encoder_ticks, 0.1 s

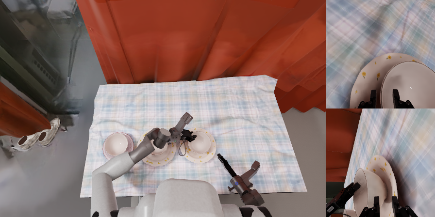R joints -58 13 24 -125 88 29 7, 282 -271 75, 86 34 -38, -27 -35 -90, 20. L joints -38 19 62 -93 -62 46 5, 415 -136 72, 25 -73 -63, -79 -53 31, 26. Camera 59 51 1141, 45 -1 -90, -2 -100 0
1391,2193,2317,625,3051,2373,2122,20,1619,2262,2757,994,1341,2574,2107,26

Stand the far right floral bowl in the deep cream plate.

1391,2193,2317,625,3051,2373,2122,20,1603,2269,2718,950,1303,2624,2139,28
